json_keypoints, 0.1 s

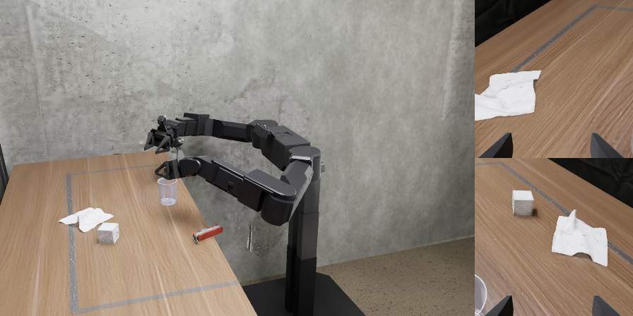R 636 -121 193, 66 69 -29, 75 -64 17, 50. L 637 118 188, 68 -67 -30, -73 -64 -22, 49. Base. Camera 900 1710 819, -31 -89 -34, -95 33 0
{"right": {"points": [556.1, -203.8, 227.1, 609.7, -98.3, 187.0, 661.6, -143.2, 198.7]}, "left": {"points": [555.8, 197.8, 224.7, 612.0, 95.3, 180.8, 662.5, 139.7, 195.9]}, "base": [0.0, 0.0, 0.000]}

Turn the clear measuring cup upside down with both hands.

{"right": {"points": [559.2, -208.7, 201.8, 597.8, -98.4, 157.3, 655.6, -135.6, 170.3]}, "left": {"points": [559.3, 201.4, 205.5, 600.9, 92.4, 160.5, 657.8, 130.6, 175.5]}, "base": [-0.2, -0.1, 0.000]}
